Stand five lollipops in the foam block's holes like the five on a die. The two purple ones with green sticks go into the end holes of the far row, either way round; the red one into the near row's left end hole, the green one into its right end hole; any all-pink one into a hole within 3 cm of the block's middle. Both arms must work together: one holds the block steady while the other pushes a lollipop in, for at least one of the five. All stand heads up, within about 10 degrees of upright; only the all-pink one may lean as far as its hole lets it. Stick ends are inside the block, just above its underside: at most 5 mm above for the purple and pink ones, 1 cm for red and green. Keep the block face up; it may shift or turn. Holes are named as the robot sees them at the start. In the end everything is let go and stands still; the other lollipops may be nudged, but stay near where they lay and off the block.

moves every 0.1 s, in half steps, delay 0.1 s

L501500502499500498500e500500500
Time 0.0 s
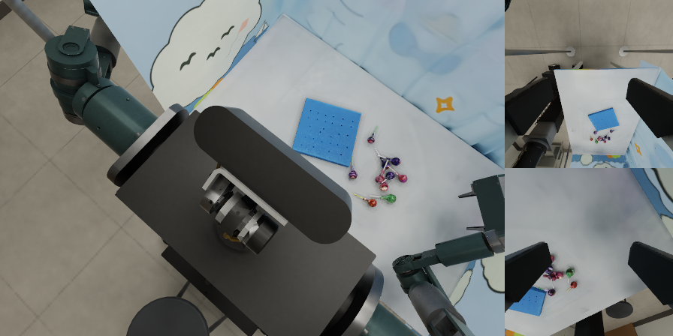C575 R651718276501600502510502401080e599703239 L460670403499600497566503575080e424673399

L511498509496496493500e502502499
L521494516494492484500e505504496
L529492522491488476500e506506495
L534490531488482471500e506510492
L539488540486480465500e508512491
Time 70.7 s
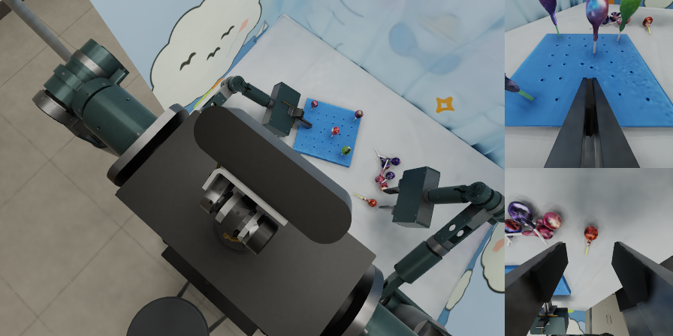C575 R602735286474596508468499405045e583713219 L551749350581553475470500404000e430715310

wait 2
R497510500500508500500 L500502500
R496520501500520500500
R490546501500526500500
R486570502500528500500
R484566500500514503500
R486554499e494506468
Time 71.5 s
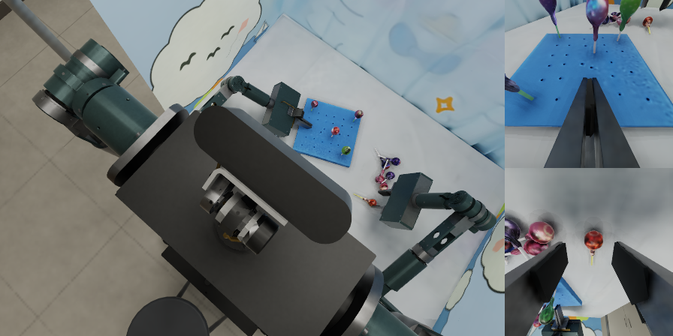C575 R600746287477596513451500413046e576715214 L551749350581553475470500404000e430715310

R494536500e508504475
R497522497
R497510500500500500471
R497502500500500500471
R500500500500502500491
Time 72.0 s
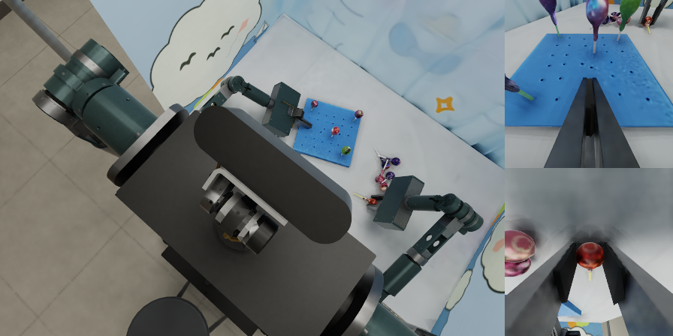C575 R599753287477596513451500413025e576716210 L551749350581553475470500404000e430715310

R500500500500502500494
R497500500500500500494
R500500500500500500494
R500500500498500501504
hold
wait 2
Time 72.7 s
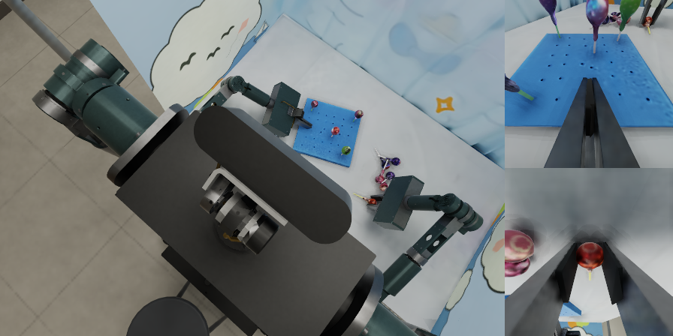C575 R599753287476596513451500413024e576715211 L551749350581553475470500404000e430715310

hold
R498484501
R497468503502498499500
R481450524509470495500
R465438542514444491500
R455442561518430490500
R447452571519422489500e561480545
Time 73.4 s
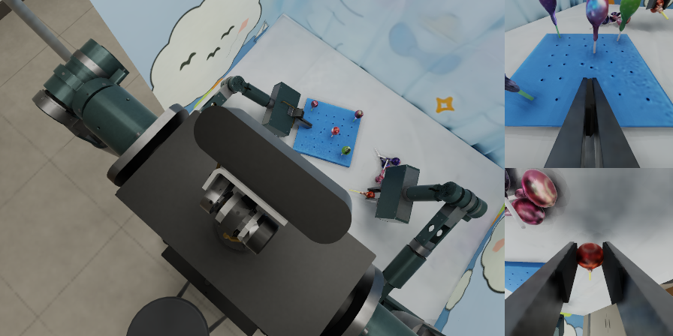C575 R592740295476596513485510402024e583713217 L551749350581553475470500404000e430715310

R438460573521422488500e558476550
R436466572521420488500
R431468571524422485500
R429472570531426484500
R429478562541436481500
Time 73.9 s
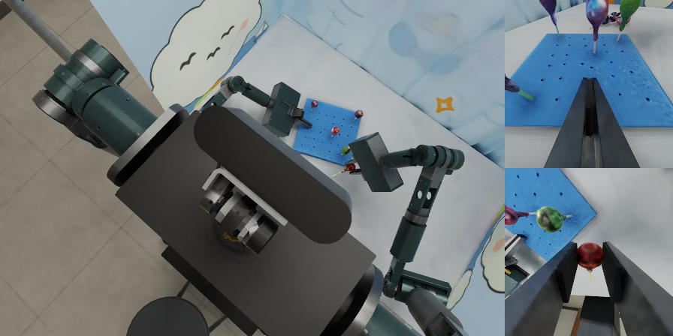C575 R576732313477596517552527419024e593708228 L551749350581553475470500404000e430715310

R431482555549442477500
R436488546551450473500
R444492539551460470500
R446496529550466469500
R451500526550470469500e530504449
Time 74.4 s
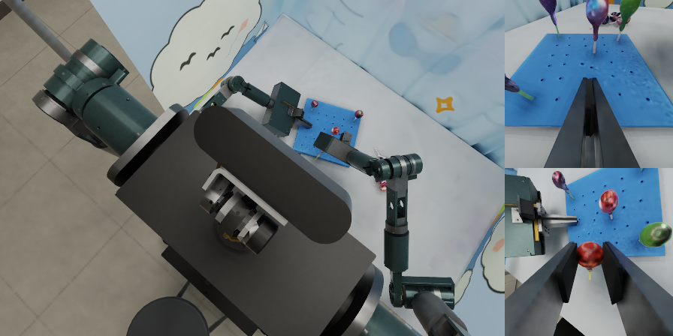C575 R558727329485584552589535470024e597709222 L551749350581553475470500404000e430715310

R457504520545476467500e528502450
R466506518544482465500
R468508514542486470500
R474514509538490471500
R480516507530496477500
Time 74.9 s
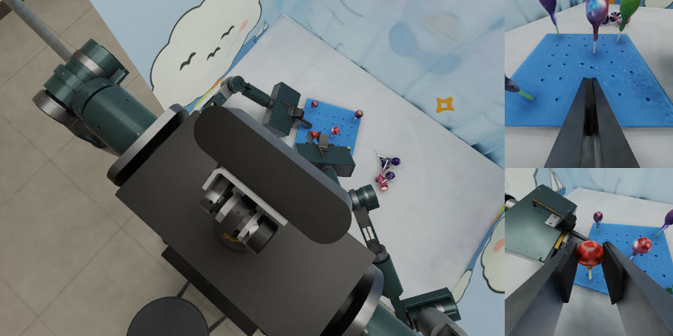C575 R549726336495556583599511498024e599711209 L551749350581553475470500404000e430715310

R484516506524498485500
R488518502518500490500e486504478
R494520500510502494500e489504483
R497516500
R500514500
